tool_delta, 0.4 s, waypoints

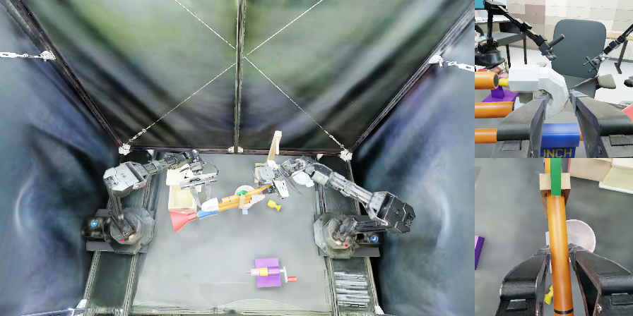R 112 956 345, -64 75 -19, -28 1 96, 16. L -105 971 291, 26 -4 -96, -96 -10 -26, 25. Camera 1225, 2 89 45, 100 -3 0

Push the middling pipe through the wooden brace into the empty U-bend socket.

R518502507498501499484 L500500500500500500475
